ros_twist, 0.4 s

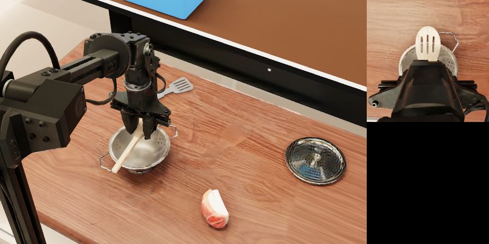R 287 53 69, 2 1 -100, 7 -100 0, 23. Camera -142 -250 642, 60 32 -73, 47 -88 0

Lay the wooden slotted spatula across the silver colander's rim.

twist: {linear: {x: 0.004, y: -0.001, z: -0.020}, angular: {x: 0.00, y: 0.00, z: 0.00}}
gripper: {position: 0.017}
